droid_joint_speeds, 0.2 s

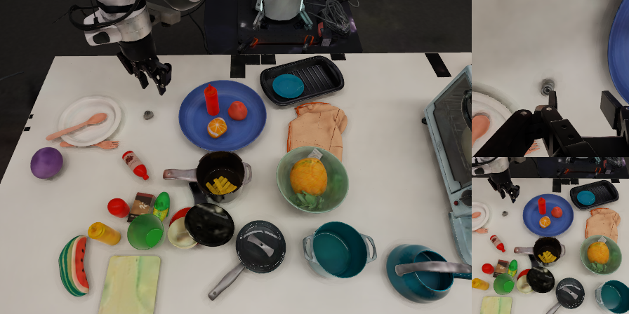R joints -30 22 -9 -112 7 136 -18, 489 -384 115, 2 1 -100, 43 90 2, 49. Camera 976 -170 661, -45 0 -89, 0 100 0

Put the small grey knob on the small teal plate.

[-0.10, 0.31, 0.01, 0.23, 0.07, 0.07, -0.12, 0.43]
